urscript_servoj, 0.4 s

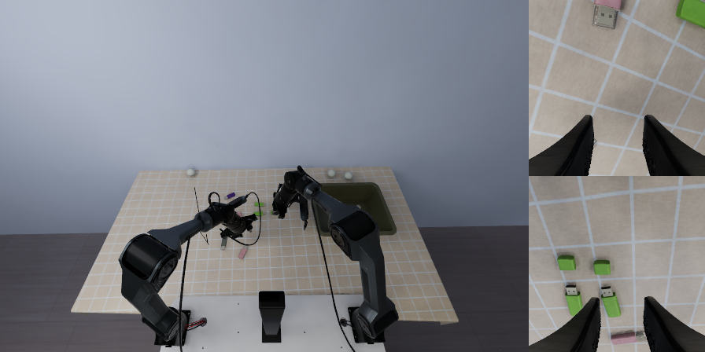R joints 27 123 -96 17 60 113, 385 -35 76, 4 29 -96, -100 5 -3, 33. L joints -28 101 -58 -16 37 -43, 298 88 56, 14 -24 -96, 40 -87 28, 33. Camera -70 9 866, 62 0 -78, -1 -100 -1
servoj([0.4797, 2.1405, -1.6749, 0.2952, 1.0446, 1.9700]) # right
rq_move(170) # right
servoj([-0.4855, 1.7673, -1.0191, -0.2793, 0.6428, -0.7555]) # left
rq_move(171) # left

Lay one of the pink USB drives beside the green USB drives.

servoj([0.4849, 2.1167, -1.6329, 0.3173, 1.0456, 1.9580]) # right
rq_move(167) # right
servoj([-0.5782, 1.6227, -0.8807, -0.1295, 0.5729, -0.6027]) # left
rq_move(169) # left
